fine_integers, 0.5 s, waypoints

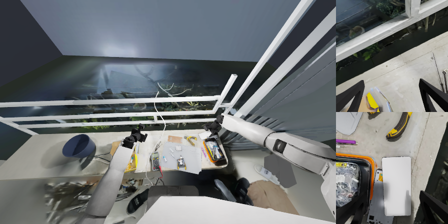R 584 -329 90, -10 27 -96, 96 29 -2, 79. L 538 282 170, 70 -15 -70, -37 -91 -18, 83. Base. Camera 161 61 918, 63 0 -77, 0 -100 1
58356,-32923,8962,-17246,-23099,-2350,7857,53834,28199,17050,-28037,6615,-12188,8330,0,0,0

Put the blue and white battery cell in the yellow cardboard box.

53150,-31854,12633,-18814,-21994,-2623,8488,50425,27969,16302,-28026,10257,-11458,7616,-2,3,-9
